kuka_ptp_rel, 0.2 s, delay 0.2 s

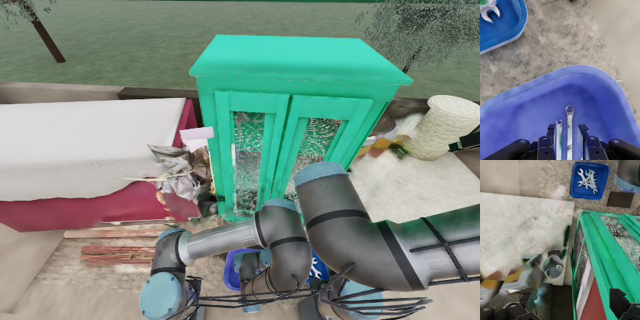R joints 1 -115 75 -52 -61 -89, 267 -529 996, 49 -1 -87, -1 100 -2, 88. L joints 6 -23 129 -197 -91 -146, 166 -71 116, -1 -2 -100, -88 48 0, 30. Camera -83 63 1327, 68 0 -73, 0 -100 0

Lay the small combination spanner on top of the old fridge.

R: GRIP(87.6)
L: PTP_REL {A1 0.00, A2 -0.06, A3 -0.01, A4 0.07, A5 -0.02, A6 -0.02}
L: GRIP(30.0)
